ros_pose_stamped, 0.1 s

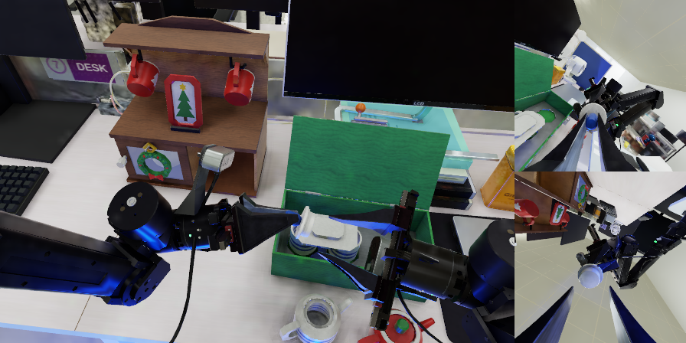R 242 -73 225, 26 97 1, -88 24 -40, 46. L 258 -13 232, 12 -97 20, -79 3 61, 16. Camera -17 -6 607, 68 8 -72, 12 -99 0
right_pose: {position: {x: 0.2416, y: -0.0727, z: 0.2255}, orientation: {x: -0.533, y: 0.457, z: 0.309, w: 0.642}}
right_gripper: {position: 0.0463}
left_pose: {position: {x: 0.2579, y: -0.0126, z: 0.2325}, orientation: {x: 0.587, y: -0.239, z: 0.376, w: 0.676}}
left_gripper: {position: 0.0164}

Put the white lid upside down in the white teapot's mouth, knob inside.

right_pose: {position: {x: 0.2465, y: -0.0632, z: 0.2277}, orientation: {x: -0.533, y: 0.460, z: 0.299, w: 0.645}}
right_gripper: {position: 0.0472}
left_pose: {position: {x: 0.2578, y: -0.0128, z: 0.2324}, orientation: {x: 0.586, y: -0.240, z: 0.376, w: 0.676}}
left_gripper: {position: 0.0014}
